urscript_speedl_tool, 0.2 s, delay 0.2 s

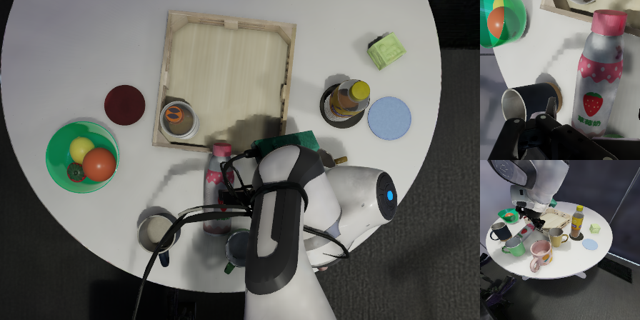R 6 953 -9, -62 78 2, 77 61 17, 86. Camera 1078, 1 100 5, 100 -1 0

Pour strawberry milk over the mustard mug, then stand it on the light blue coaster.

speedl(in_tool([0.001, 0.003, 0.020, -0.13, -0.07, 0.05]), a=5)
rq_move(0)
